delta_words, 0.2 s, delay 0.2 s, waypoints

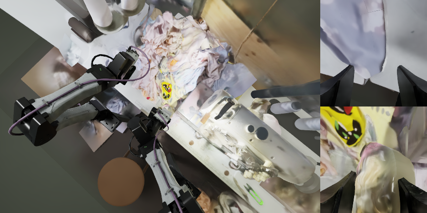R 26 731 70, 52 40 76, 82 3 -57, 43. L -196 730 268, -1 83 56, 80 34 -49, 51. Camera 806, 1 99 13, 100 -1 0

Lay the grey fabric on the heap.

R right 5 down 4 near 3 tipnear 1 cw 1 tipright 2 close 43 L left 7 down 14 ccw 3 tipleft 1 open 1
